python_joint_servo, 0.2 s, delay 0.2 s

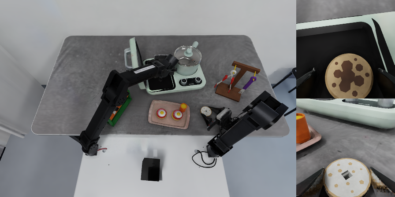R joints -53 96 14 -9 -77 -92, 214 -305 13, 72 62 -31, 65 -76 -1, 60. L joints -46 138 114 -31 -30 -36, 474 -52 61, 70 1 -71, 1 -100 -1, 78. Camera -177 5 860, 49 2 -87, 2 -100 -1
right.servo_j([-0.925, 1.682, 0.247, -0.157, -1.336, -1.614])
right.gripper.move(0.060)
left.servo_j([-0.808, 2.406, 1.992, -0.537, -0.531, -0.620])
left.gripper.move(0.078)

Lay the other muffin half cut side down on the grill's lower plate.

right.servo_j([-0.927, 1.590, 0.263, -0.273, -1.336, -1.623])
right.gripper.move(0.057)
